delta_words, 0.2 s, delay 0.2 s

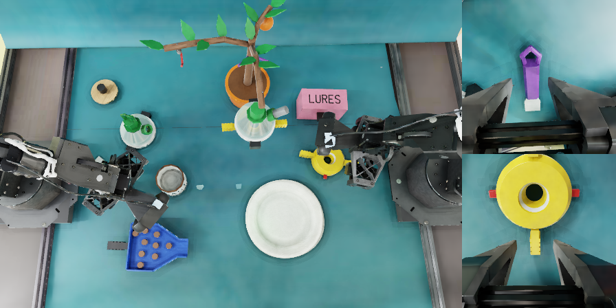R 285 752 187, -2 100 0, 23 0 97, 39. L -256 763 140, -19 97 15, -62 0 -79, 38. Camera 796, 0 97 26, 100 0 0

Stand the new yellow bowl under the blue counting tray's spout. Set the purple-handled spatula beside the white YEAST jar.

R right 8 down 17 near 2 tipright 1 close 1 L left 10 down 19 away 5 ccw 1 tipleft 1 close 1
